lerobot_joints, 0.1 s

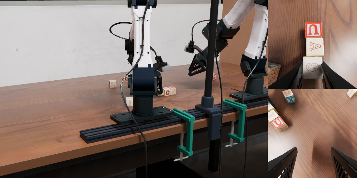R joints -3 80 31 -11 -29 -46, 298 -186 83, 48 45 -75, 75 -65 9, 61. L joints -27 110 53 -15 34 57, 280 2 26, -1 -61 -79, -100 0 2, 29. Camera -897 812 408, 83 -49 -26, -51 -86 0
{"right_j1.pos": -3.1, "right_j2.pos": 79.6, "right_j3.pos": 31.4, "right_j4.pos": -11.0, "right_j5.pos": -29.3, "right_j6.pos": -46.0, "right_grip.pos": 65, "left_j1.pos": -26.7, "left_j2.pos": 109.7, "left_j3.pos": 53.1, "left_j4.pos": -14.6, "left_j5.pos": 34.0, "left_j6.pos": 56.6, "left_grip.pos": 31}

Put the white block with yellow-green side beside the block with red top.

{"right_j1.pos": -1.5, "right_j2.pos": 81.1, "right_j3.pos": 32.0, "right_j4.pos": -10.6, "right_j5.pos": -28.7, "right_j6.pos": -45.4, "right_grip.pos": 65, "left_j1.pos": -27.0, "left_j2.pos": 109.8, "left_j3.pos": 52.3, "left_j4.pos": -14.3, "left_j5.pos": 33.4, "left_j6.pos": 56.0, "left_grip.pos": 65}
